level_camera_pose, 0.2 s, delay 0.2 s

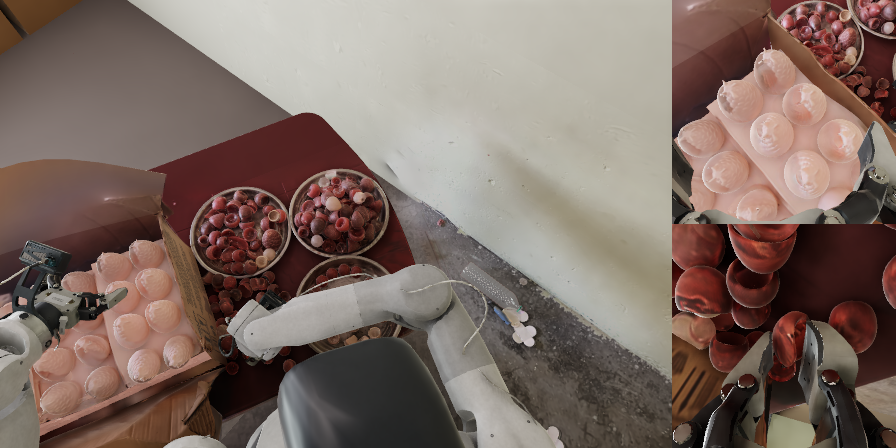R -215 1139 205, -24 97 4, 80 22 -56, 20. L -448 827 278, 24 58 78, 95 2 -30, 126. Camera 1169, -1 91 42, 100 1 0
R446785301476597504580522444020 L388707320524558578595502470126

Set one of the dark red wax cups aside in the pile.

R446785301476597504580522444029
